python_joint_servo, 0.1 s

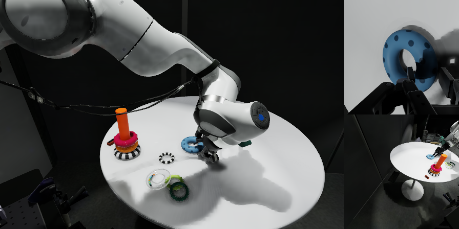R joints -10 53 -16 -84 62 111 140, 677 -115 29, 17 66 -74, -22 -70 -68, 37. Camera 192 -493 508, 60 65 -47, 73 -68 -1
arm.servo_j([-0.180, 0.919, -0.275, -1.467, 1.088, 1.944, 2.437])
arm.gripper.move(0.037)

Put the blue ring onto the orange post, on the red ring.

arm.servo_j([-0.162, 0.911, -0.269, -1.497, 1.110, 1.991, 2.427])
